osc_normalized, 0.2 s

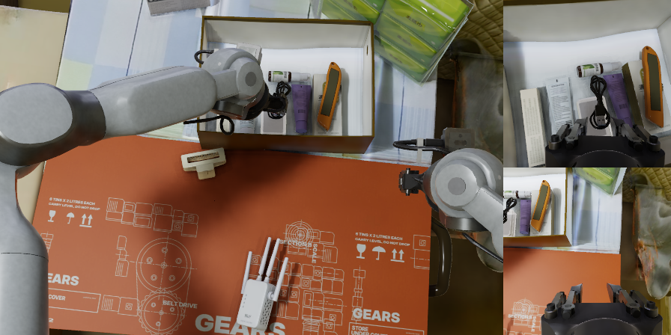R 429 -290 200, 26 2 -97, 8 -100 0, 39. L 581 -28 77, 23 -23 -95, -12 -97 20, 37. Camera 120 -37 1329, 26 3 -97, 11 -99 0

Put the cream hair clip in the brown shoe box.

[0.000, 0.000, 0.000, 0.000, 0.000, 0.000, 0.10, -0.134, 0.131, 0.242, 0.051, -0.012, 0.104, 0.12]
